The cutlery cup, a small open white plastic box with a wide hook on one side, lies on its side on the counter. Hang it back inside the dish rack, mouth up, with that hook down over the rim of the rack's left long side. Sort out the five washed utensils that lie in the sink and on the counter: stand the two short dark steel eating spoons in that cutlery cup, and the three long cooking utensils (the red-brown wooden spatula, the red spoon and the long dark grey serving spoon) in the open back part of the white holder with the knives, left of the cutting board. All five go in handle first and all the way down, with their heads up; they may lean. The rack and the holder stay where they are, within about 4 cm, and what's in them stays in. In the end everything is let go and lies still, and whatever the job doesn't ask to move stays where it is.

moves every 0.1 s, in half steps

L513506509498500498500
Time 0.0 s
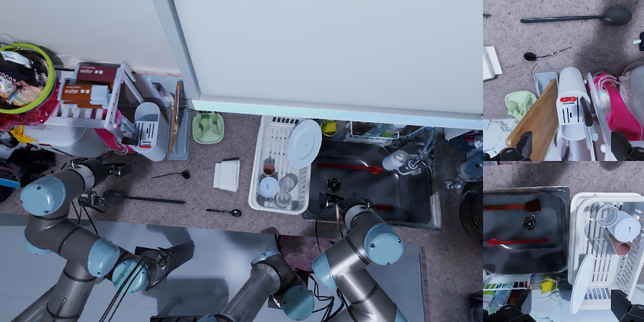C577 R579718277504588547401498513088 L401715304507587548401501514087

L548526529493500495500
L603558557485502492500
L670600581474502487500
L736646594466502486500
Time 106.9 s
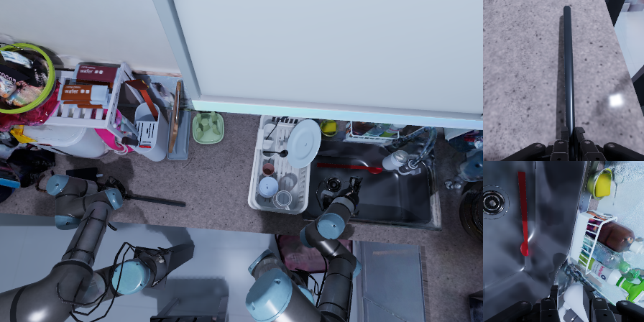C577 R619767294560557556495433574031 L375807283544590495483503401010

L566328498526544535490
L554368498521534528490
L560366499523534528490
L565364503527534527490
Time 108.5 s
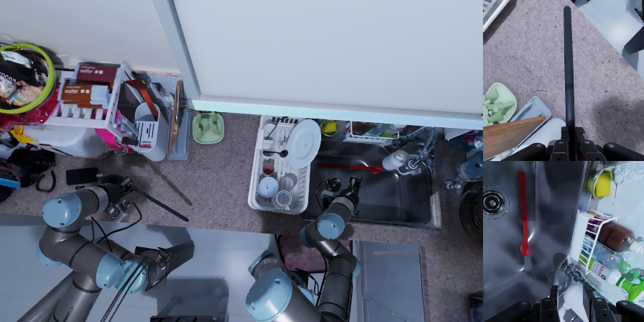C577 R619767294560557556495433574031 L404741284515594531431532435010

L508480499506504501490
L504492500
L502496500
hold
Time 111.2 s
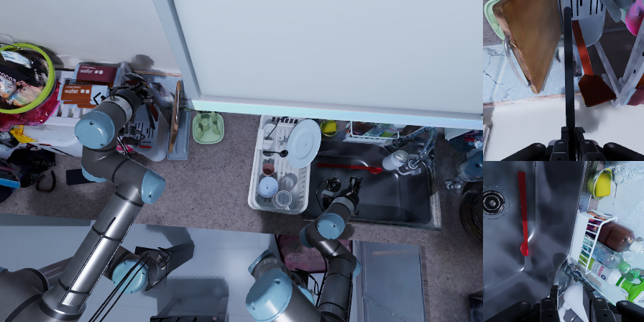C577 R619767294560557556495433574031 L422697362503567574402486516010

L518468605520520534490
L513478577515514524490
L508486549510508517490
L503492528505504509490
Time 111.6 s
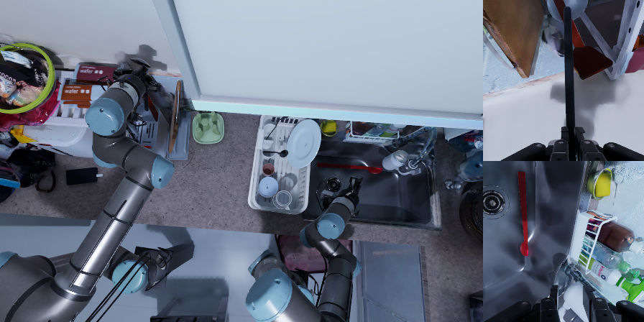C577 R619767294560557556495433574031 L424694372500562578406474521010

L502496514503502506490
L501498508
L500500504
hold
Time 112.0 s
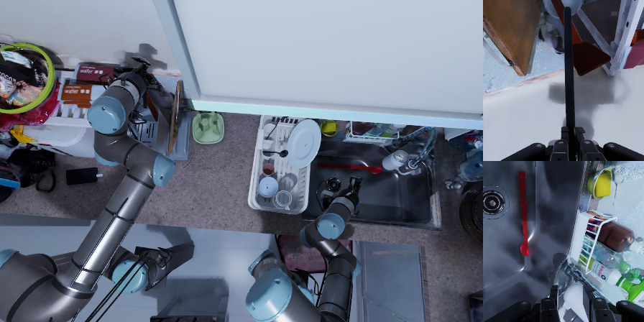C577 R619767294560557556495433574031 L424694374500562579407472522010

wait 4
L500512500
L500524500
L500536500
L500546498
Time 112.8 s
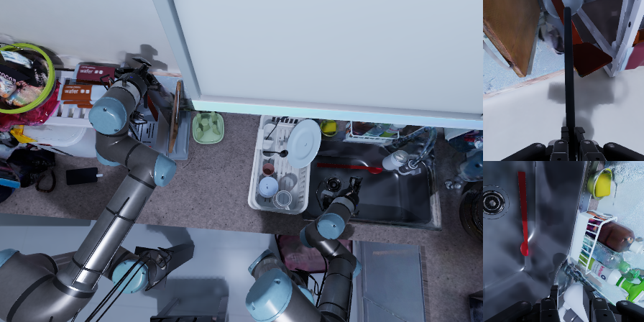C577 R619767294560557556495433574031 L424696374500561579407472522010

L500550498
L500548498
L500550498
L500550500
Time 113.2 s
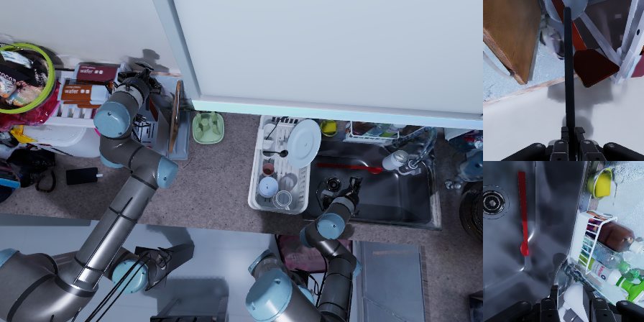C577 R619767294560557556495433574031 L424701374500561579407472522010

L500552500
L500552500498500500490
L500552500
L500550498
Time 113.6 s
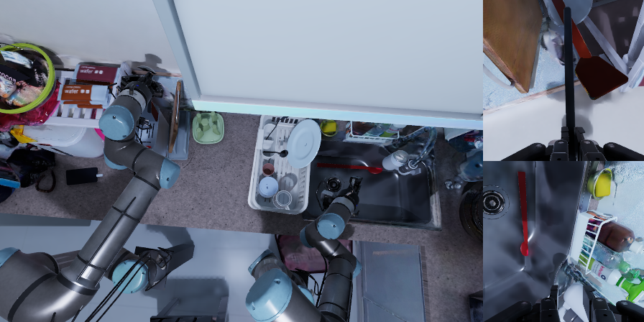C577 R619767294560557556495433574031 L424707374500562579407472522010

L498550498
L494550497
L490550497
L487550495
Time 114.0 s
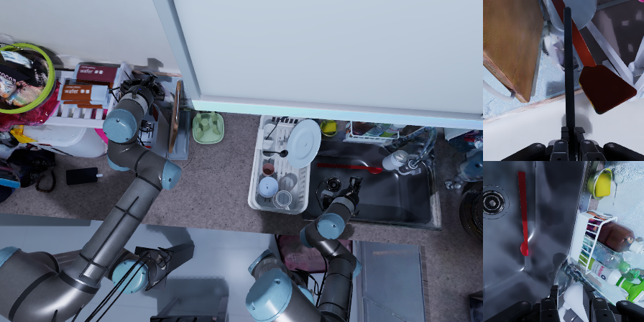C577 R619767294560557556495433574031 L423713374500562579407472522010

L485550496
L485552496
L485552496
L487550495
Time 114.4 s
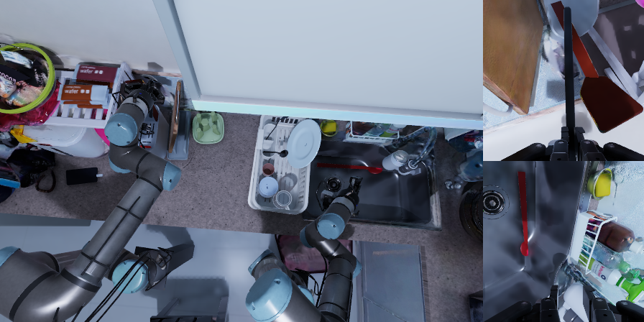C577 R619767294560557556495433574031 L422718373500562579407472522010

L487550495
L487550495
L487550495
L487552495
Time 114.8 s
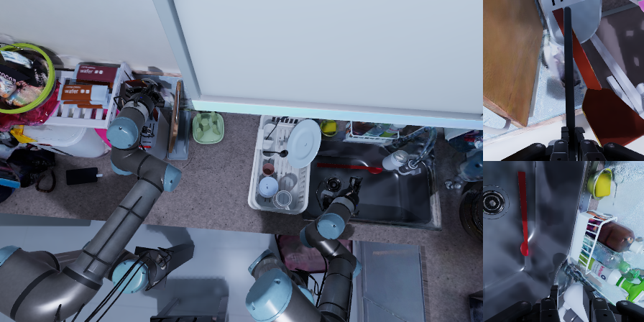C577 R619767294560557556495433574031 L420724373500562579407472522010

L490552497
L490552497
L490550497
L490550497
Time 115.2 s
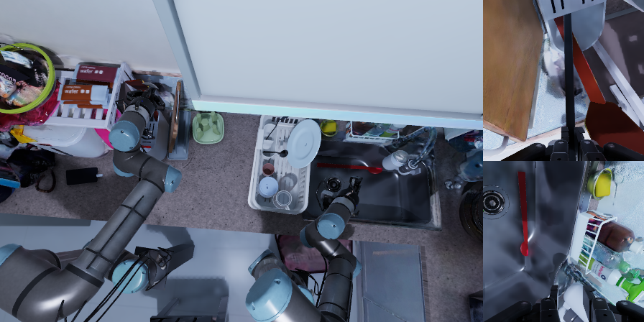C577 R619767294560557556495433574031 L419730373500562579407472522010

L490550497
L489550495
L487550495
L487552495
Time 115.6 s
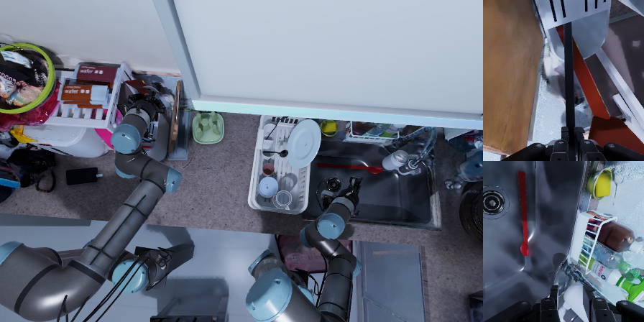C577 R619767294560557556495433574031 L418735372500562579407472522010

L488552497
L490550497
L490550497
L490550497
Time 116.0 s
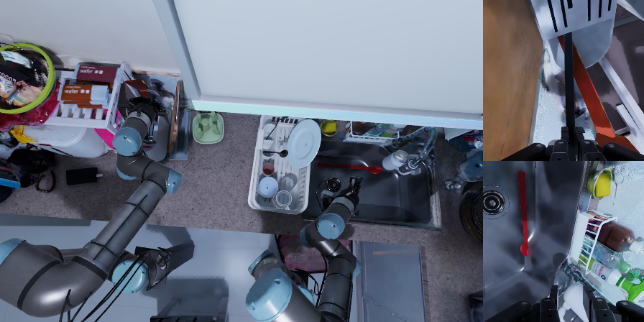C577 R619767294560557556495433574031 L417741372500562579407472522010

L489550495
L489550495
L487552495
L488552497
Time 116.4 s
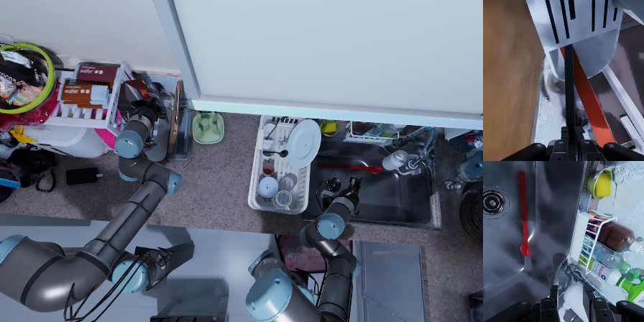C577 R619767294560557556495433574031 L416746372500562579407472522010

L490550497
L492538497
L494526497
L496516496498500500531
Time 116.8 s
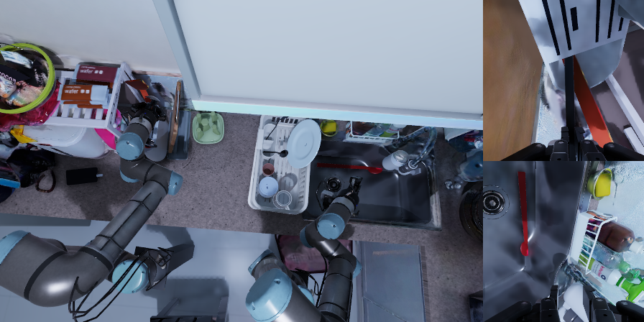C577 R619767294560557556495433574031 L414751372500562579407472522010

L498510498498500500532
L500506498498500500531
L500502500498500500531
L500500500500500500525
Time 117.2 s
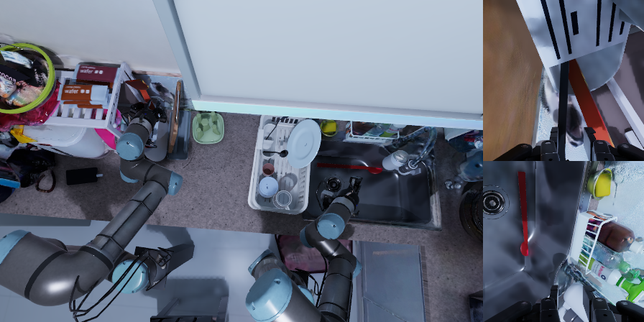C577 R619767294560557556495433574031 L414753372500563578407472522037

L500498500500500500509
hold
hold
hold
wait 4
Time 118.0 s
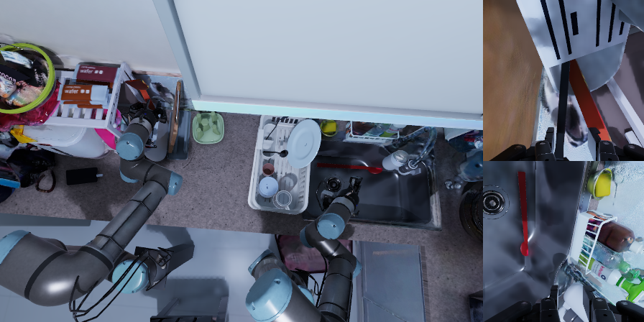C577 R619767294560557556495433574031 L414752372500563578407472522041

L500474462
L502450425
L488420395
L474398378
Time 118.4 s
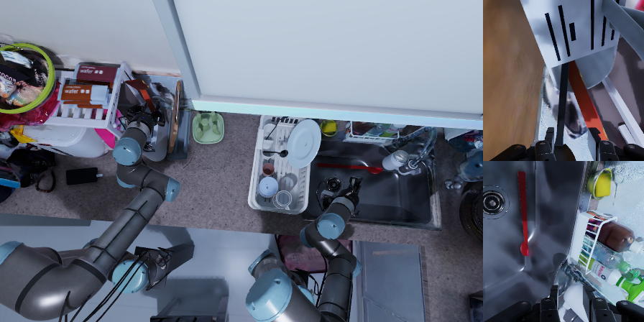C577 R619767294560557556495433574031 L414746365500562578407472522041

L457382372496504496500
L461408402496504496500
L452404401495510493500
L445400402495514489500
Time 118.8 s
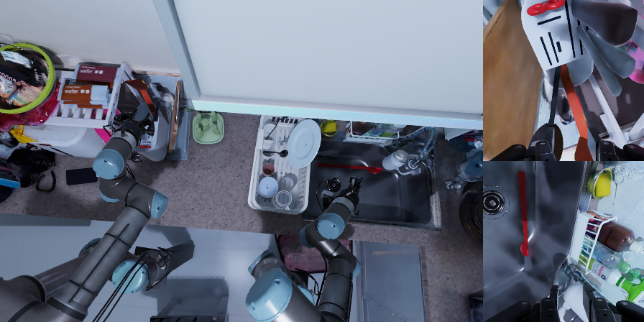C577 R619767294560557556495433574031 L409733352502563578407474524041

L433390393494520485500
L421378388496524480500
L436406413498520484500
L430404411500520482500
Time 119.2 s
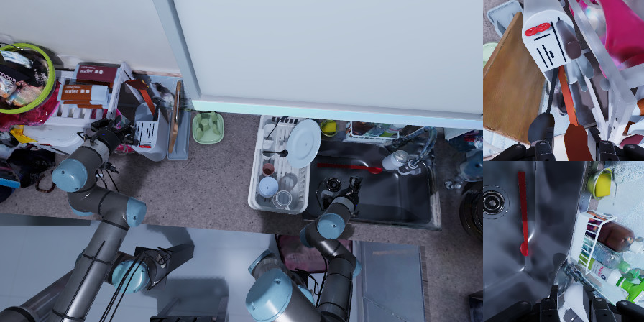C577 R619767294560557556495433574031 L402721341512564576407480532041

L419406409504520483500
L404402402506522481500
L420424420506518485500
L443448444505512489500
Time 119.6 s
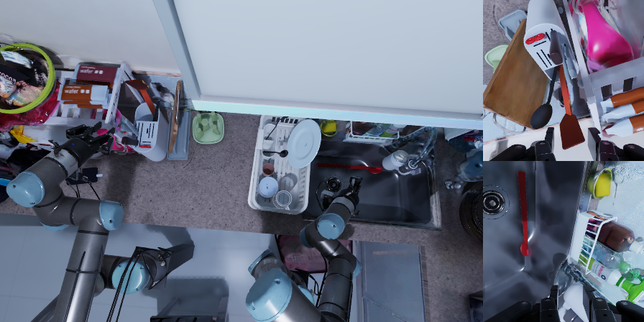C577 R619767294560557556495433574031 L391709329524561575409487540041

L468470467504508496500
L484486484
L493494493
L498498496
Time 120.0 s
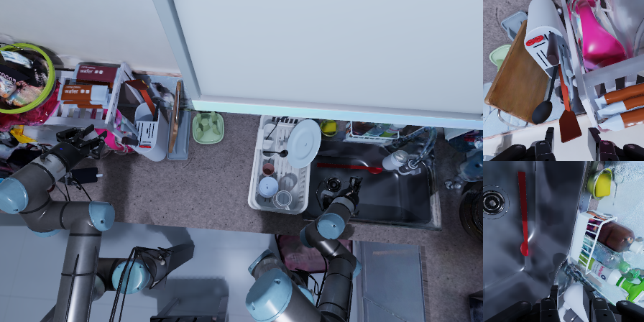C577 R619767294560557556495433574031 L388706326527560575410488542041

hold
hold
hold
L490504499498496496500
L461508490495488491500
